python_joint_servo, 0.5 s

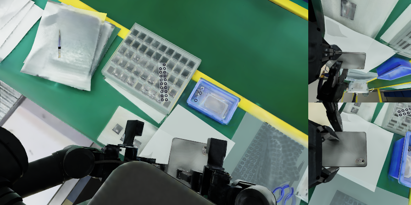R joints -4 -36 50 -109 -90 56 -56, 195 -75 13, 6 21 -98, 37 -91 -17, 86. L joints 34 25 -25 -113 79 29 21, 161 17 21, 32 -62 -71, 26 -67 70, 0. Camera 148 44 899, 20 13 -97, 54 -84 0
right.servo_j([-0.078, -0.624, 0.869, -1.910, -1.569, 0.976, -0.971])
right.gripper.move(0.086)
left.servo_j([0.593, 0.445, -0.432, -1.965, 1.386, 0.511, 0.364])
left.gripper.move(0.000)

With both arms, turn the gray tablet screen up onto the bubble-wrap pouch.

right.servo_j([-0.065, -0.623, 0.855, -1.955, -1.614, 0.971, -1.034])
right.gripper.move(0.080)
left.servo_j([0.578, 0.424, -0.445, -1.957, 1.380, 0.513, 0.371])
